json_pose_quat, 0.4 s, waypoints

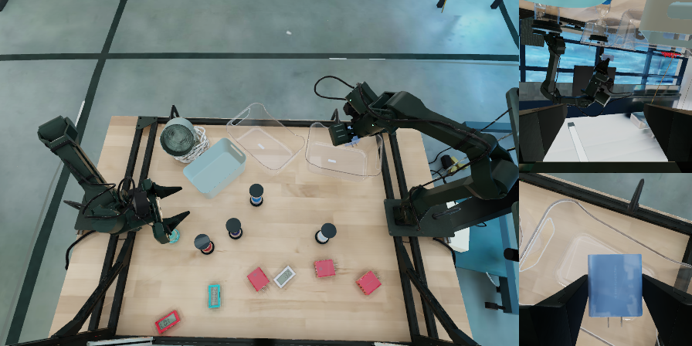R 226 -268 168, 33 11 -94, 31 -95 0, 48. L -10 241 175, 40 -91 -5, 90 41 -14, 80. Camera -264 23 935, 41 0 -91, 2 -100 1
{"right": {"position": [0.226, -0.268, 0.168], "rotation": [0.029, -0.972, -0.156, -0.173], "gripper": 0.048}, "left": {"position": [-0.010, 0.241, 0.175], "rotation": [0.549, 0.353, 0.635, -0.415], "gripper": 0.080}}

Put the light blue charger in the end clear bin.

{"right": {"position": [0.232, -0.262, 0.096], "rotation": [0.029, -0.973, -0.154, -0.173], "gripper": 0.005}}
